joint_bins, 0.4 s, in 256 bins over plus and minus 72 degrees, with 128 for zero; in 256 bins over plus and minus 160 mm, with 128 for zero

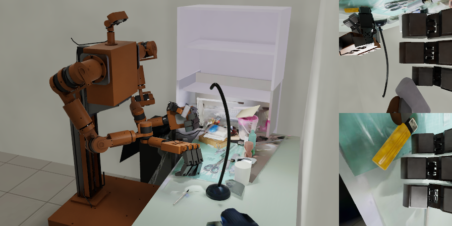R joints 119 -94 -144 -68 -79 74 82, 519 -210 12, 5 -5 -100, -27 96 -6, 18, tips -135 -57 127, -129 -90 124, -91 -104 117, -70 -129 105. L joints 78 99 146 73 97 -76 -8, 405 44 207, 18 -97 17, 83 6 -55, 17, tips -136 63 125, -131 104 124, -87 109 116, -63 132 104. Camera 945 -1678 878, -32 88 -34, 94 34 0

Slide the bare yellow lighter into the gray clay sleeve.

123 135 132 98 137 116 124 36 128 128 128 128 128 128 128 128 128 128 128 128 128 128 128 128 128 128 128 33 128 128 128 128 128 128 128 128 128 128 128 128
